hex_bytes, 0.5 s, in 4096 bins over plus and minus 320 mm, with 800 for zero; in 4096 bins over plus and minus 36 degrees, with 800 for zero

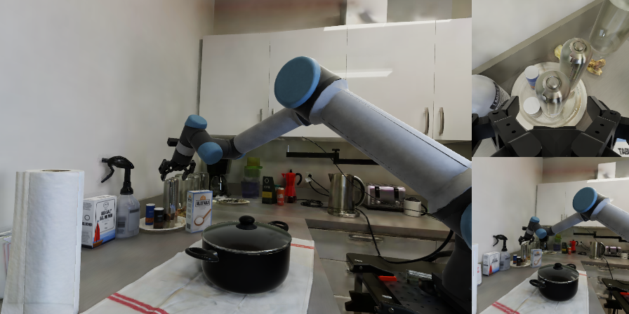R -262 100 973, -40 78 48, 77 0 64, 85. Camera 320, 0 0 100, 100 -4 0

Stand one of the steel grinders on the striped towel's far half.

8007FD89080180F801013
